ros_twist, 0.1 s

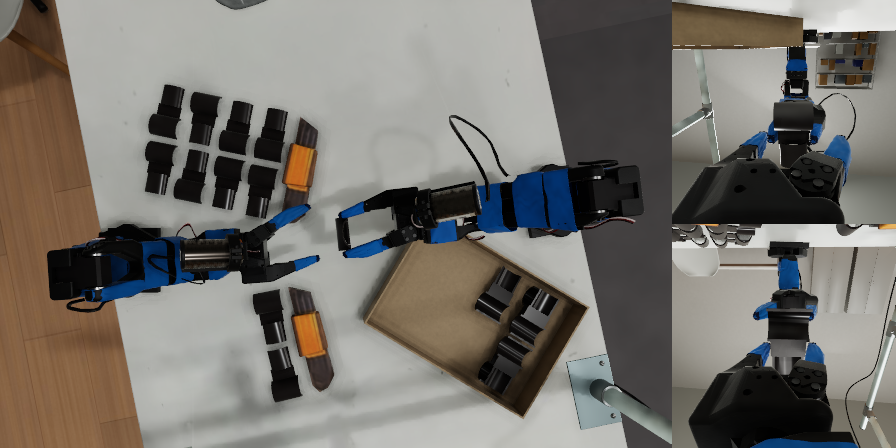R 2 -10 145, 3 100 -2, -100 3 -1, 40. L -10 43 122, -7 -100 0, 100 -7 1, 57. Camera 1 4 710, 2 0 -100, -14 -99 -1

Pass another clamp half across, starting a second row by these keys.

right_twist: {linear: {x: 0.005, y: -0.003, z: -0.003}, angular: {x: 0.04, y: -0.01, z: -0.03}}
right_gripper: {position: 0.018}
left_twist: {linear: {x: 0.000, y: 0.000, z: 0.000}, angular: {x: 0.00, y: 0.00, z: 0.00}}
left_gripper: {position: 0.058}
